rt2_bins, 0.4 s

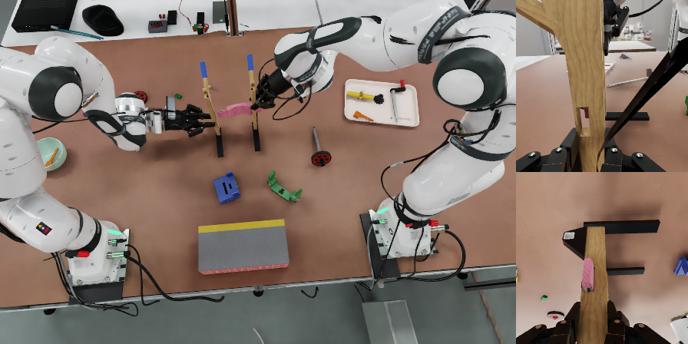R 411 -48 183, -1 66 -75, -100 -2 0, 31. L 403 118 107, 6 -97 -22, -100 -5 -3, 31. Camera -264 -18 1050, 42 -2 -91, -8 -100 -1

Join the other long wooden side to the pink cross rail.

0 128 128 128 128 128 128 255 128 124 128 128 128 128 255
